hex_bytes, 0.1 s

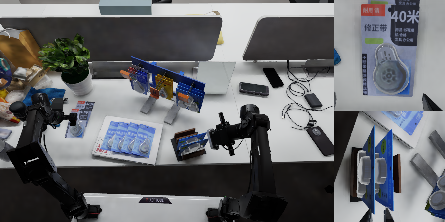R 194 767 366, -60 77 21, -26 -44 86, 13. L -483 872 496, 0 92 38, 100 0 -2, 87. Camera 987, 1 84 54, 100 -1 0

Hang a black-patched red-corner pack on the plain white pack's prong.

7DD83B85F86D7F683EC6A81181C8A67F17F8804007
